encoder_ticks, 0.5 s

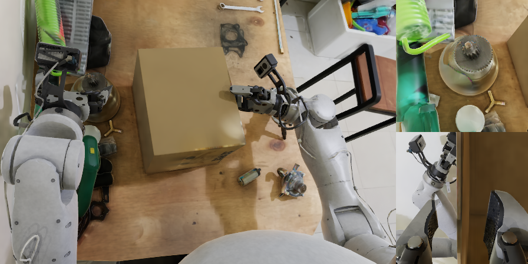R joints -63 -65 78 -71 27 -3 76, 459 -110 206, 21 98 2, 0 2 -100, 43. L joints 88 -85 -94 -127 78 -6 -63, 463 245 222, 83 -12 -55, -13 -99 2, 121. Camera 151 192 848, 29 -30 -91, -9 -96 28
1336,1314,2940,1236,2357,2018,2915,43,3052,1078,979,602,2933,1979,1330,121

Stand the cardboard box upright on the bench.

1346,1328,2903,1232,2370,2015,2889,0,3052,1078,979,602,2933,1979,1330,121
